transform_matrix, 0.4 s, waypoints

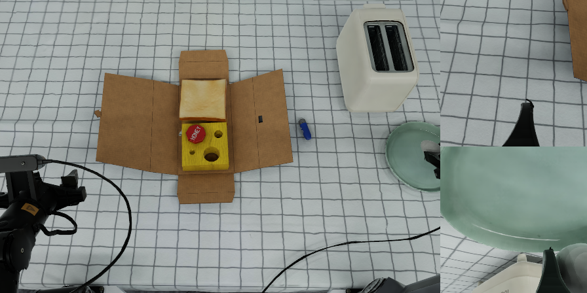R 320 -469 78, 49 30 -82, -52 85 0, 35. L 217 316 195, 70 6 -71, 9 -100 0, 62. Camera -2 7 857, 39 1 -92, 1 -100 0
right matrix: -0.699 -0.521 0.491 0.320 -0.427 0.854 0.299 -0.469 -0.574 -0.001 -0.819 0.078; gripper: 0.035
left matrix: 0.706 0.088 0.703 0.217 0.060 -0.996 0.064 0.316 0.706 -0.003 -0.709 0.195; gripper: 0.062

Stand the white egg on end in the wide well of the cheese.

right matrix: -0.415 -0.809 0.416 0.322 -0.862 0.496 0.103 -0.400 -0.289 -0.316 -0.904 0.097; gripper: 0.000
left matrix: 0.701 0.091 0.708 0.218 0.065 -0.996 0.064 0.316 0.710 0.001 -0.704 0.192
